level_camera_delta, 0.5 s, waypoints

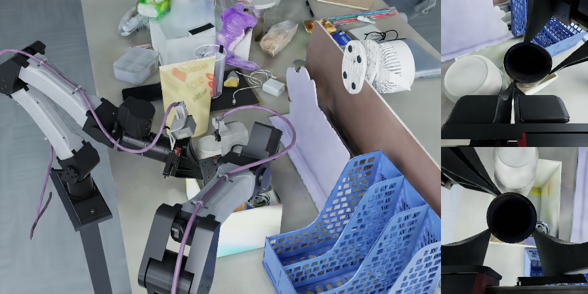R 20 858 869, -29 63 72, 93 0 37, 85. L -37 869 932, 95 28 -14, -15 0 -99, 0. Camera 1034, 0 65 76, 100 0 0

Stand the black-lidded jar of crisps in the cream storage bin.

R508500475499500501502 L486474496496501498500
